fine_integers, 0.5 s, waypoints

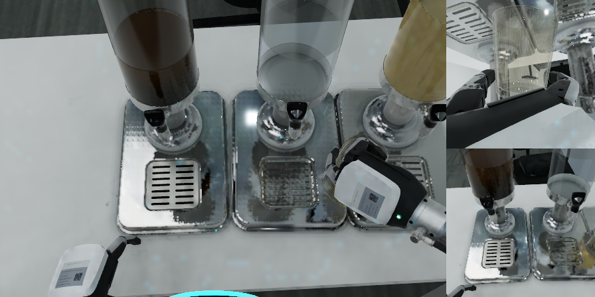R 346 -224 132, 80 -19 -58, 28 96 8, 76, tips 12 90 173, 10 186 178, -1 112 104, -22 117 102, -41 127 102. L 179 154 49, 17 -65 -74, 99 14 10, 96, tips 13 81 167, 16 200 176, 17 112 102, 38 117 96, 57 126 94. Camera -1 -13 852, 46 3 -89, 1 -100 -3
34630,-22357,13206,3530,21568,-761,7618,1166,8964,17348,1028,18574,17822,-122,11214,10442,-2192,11713,10175,-4106,12697,10176,17873,15432,4928,16594,18431,-5273,9600,1291,8146,16711,1618,19976,17554,1701,11158,10173,3773,11666,9643,5705,12608,9372

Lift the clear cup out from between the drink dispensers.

29833,-16948,16056,6618,24106,1326,3090,1166,8948,17349,1027,18561,17824,-122,11214,10441,-2192,11713,10175,-4106,12697,10176,19377,15414,6564,14568,17082,-7089,9600,1291,8146,16711,1618,19975,17554,1701,11158,10173,3773,11666,9643,5705,12608,9372
